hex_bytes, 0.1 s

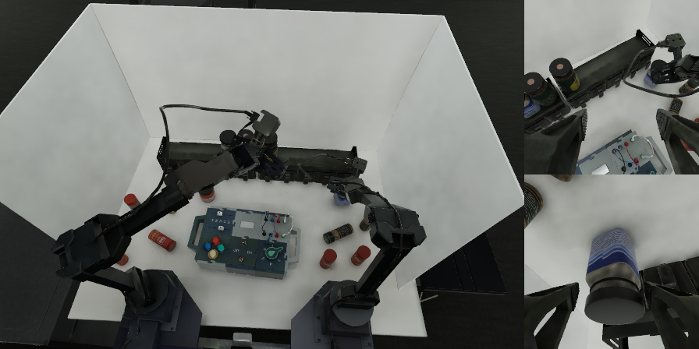R 321 982 544, 17 91 38, -91 0 41, 67. L 28 630 466, 46 65 60, 79 1 -61, 66. Camera 1096, 0 84 54, 100 0 0

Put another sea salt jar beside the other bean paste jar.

7B97FB81E800800800000800800800800800800000
